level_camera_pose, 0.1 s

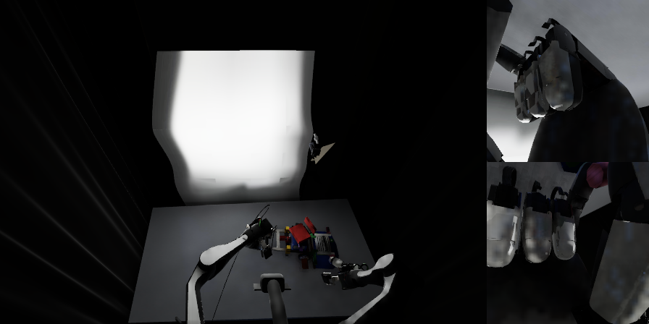R 420 1148 455, -25 38 89, -77 -64 6, 14, tips 31 95 74, 33 54 78, 25 75 10, 40 75 -2, 55 74 -17. L 104 1119 567, 56 50 66, -70 71 6, 16, tips 35 -94 68, 35 -51 70, 16 -73 11, 31 -72 -3, 44 -72 -18. Camera 1193, -1 71 71, 100 2 0
R605787364475538589423436506014t500500500i500500500m500500500r500500500l500500500 L526780392556550566430571506016t500500500i500500500m500500500r500500500l500500500

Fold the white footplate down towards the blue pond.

R605788364475539589423437506000 L526780392556550566430571506000
